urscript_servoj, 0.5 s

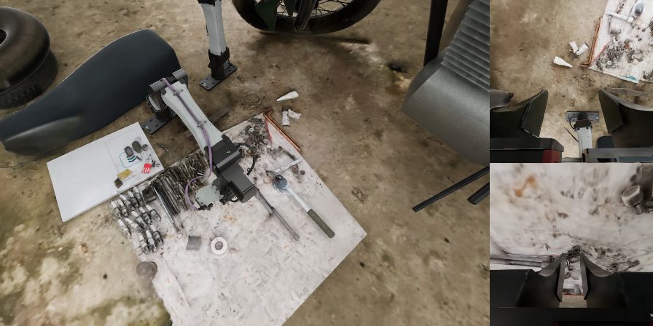R joints -8 134 113 -67 3 89, 462 -201 30, 3 -6 -100, -99 13 -4, 24. L joints 10 87 125 -90 4 10, 281 209 362, 61 4 -79, 0 -100 -5, 87. Camera 667 -390 772, -30 34 -89, 74 67 0
servoj([-0.1433, 2.3384, 1.9787, -1.1723, 0.0550, 1.5611]) # right
rq_move(184) # right
servoj([0.1824, 1.5217, 2.1860, -1.5769, 0.0766, 0.1777]) # left
rq_move(0) # left

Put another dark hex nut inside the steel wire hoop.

servoj([-0.1443, 2.3793, 1.9859, -1.1821, 0.0532, 1.5515]) # right
rq_move(183) # right
